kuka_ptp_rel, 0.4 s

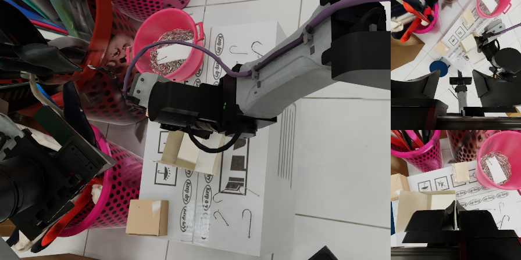R joints 49 113 68 9 13 9, 365 144 73, 69 44 -57, 54 -84 0, 2. L joints 11 86 109 -87 5 10, 273 262 308, 45 -1 -89, -1 -100 1, 87. Camera 0 5 697, 46 20 -86, -55 -70 -46

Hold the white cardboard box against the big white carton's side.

R: PTP_REL {A1 -4.99, A2 -8.19, A3 -10.37, A4 2.36, A5 -6.28, A6 -2.47}
R: GRIP(0.3)
L: PTP_REL {A1 -0.98, A2 0.25, A3 -0.58, A4 0.99, A5 -0.55, A6 -1.93}
L: GRIP(61.8)
